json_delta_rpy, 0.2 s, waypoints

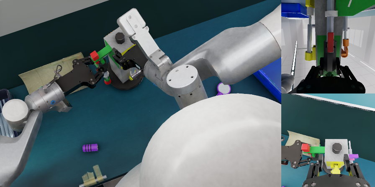R 399 -1 304, 76 23 -60, 29 -96 0, 45. L 420 72 205, 30 -92 -24, 95 31 -1, 24. Camera 86 84 1034, 25 -10 -96, -37 -93 0

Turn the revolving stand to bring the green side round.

{"right": {"position": {"x": 0.0, "y": 0.0, "z": 0.2}, "rotation": {"roll": 0.0, "pitch": -0.1, "yaw": 0.0}, "grip": 0.66}, "left": {"position": {"x": 0.5, "y": -3.1, "z": 2.0}, "rotation": {"roll": -0.1, "pitch": -0.2, "yaw": -0.1}, "grip": 0.00}}
